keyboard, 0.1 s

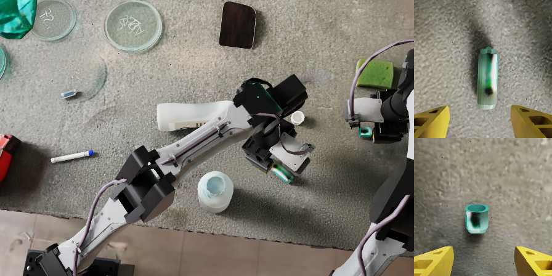R 391 989 312, -5 100 1, 0 -1 100, 49. L 155 983 236, 33 91 -25, -63 2 -77, 51. Camera 1049, 0 96 27, 100 0 0

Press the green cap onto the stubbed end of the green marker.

R> a1 f1 L> f2 x1
